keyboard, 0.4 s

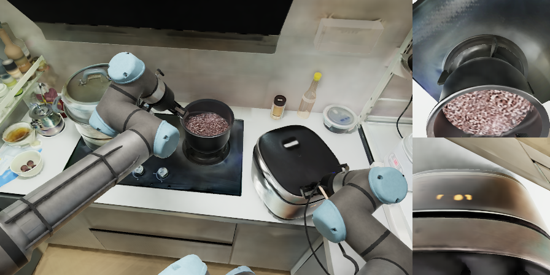R 321 758 430, -16 87 47, -94 1 -34, 38. L -87 649 648, 33 86 39, -76 0 65, 38. Camera 929, 0 77 64, 100 0 0

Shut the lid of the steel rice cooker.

R> r11 s1 x1 L> x1
